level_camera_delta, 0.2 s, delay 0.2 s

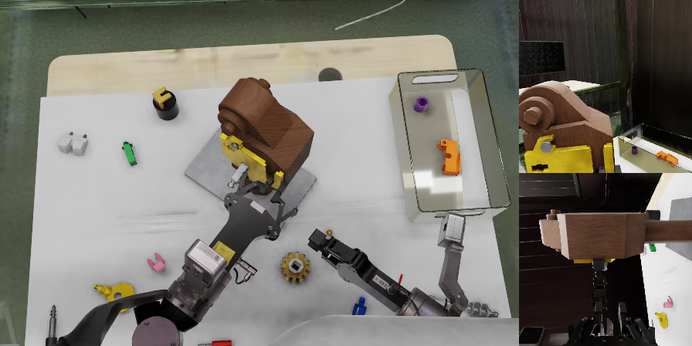R 84 765 159, -79 6 61, 3 100 -5, 20. L 22 751 236, 59 0 81, 81 5 -59, 12. Camera 964, 0 95 32, 100 0 0

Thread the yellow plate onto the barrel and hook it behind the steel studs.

R500500500500500500501 L462494467494489501518
